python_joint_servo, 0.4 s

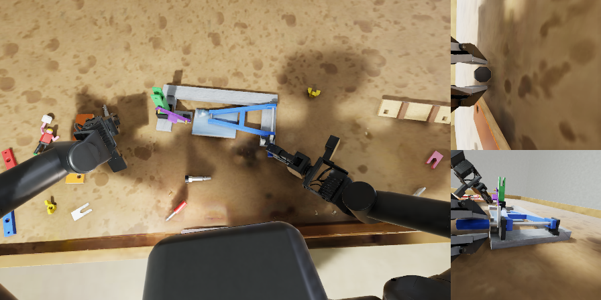R joints 145 -110 -88 -109 -133 -15 24, 388 -181 38, 67 68 -29, -7 -34 -94, 24. L joints -72 54 -109 -87 -66 3 -42, 563 351 22, 65 20 -73, -28 96 1, 36. Camera 146 -2 848, 30 -4 -95, -11 -99 0
right.servo_j([2.538, -1.928, -1.533, -1.909, -2.319, -0.256, 0.415])
right.gripper.move(0.024)
left.servo_j([-1.252, 0.945, -1.905, -1.520, -1.156, 0.044, -0.729])
left.gripper.move(0.036)

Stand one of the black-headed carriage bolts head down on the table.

right.servo_j([2.537, -1.932, -1.535, -1.911, -2.321, -0.253, 0.413])
right.gripper.move(0.002)
left.servo_j([-1.252, 0.944, -1.905, -1.518, -1.156, 0.044, -0.729])
left.gripper.move(0.010)
